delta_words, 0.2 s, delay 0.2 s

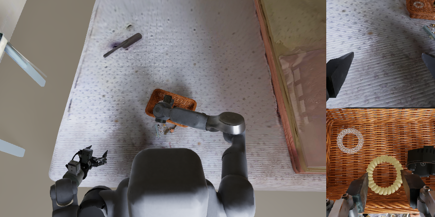R 30 1299 616, 11 91 41, 97 0 -26, 46. L -327 1128 330, 22 60 77, 96 -1 -27, 88. Camera 1380, 0 90 44, 100 0 0

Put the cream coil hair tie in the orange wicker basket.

R left 18 down 26 away 22 cw 3 close 45
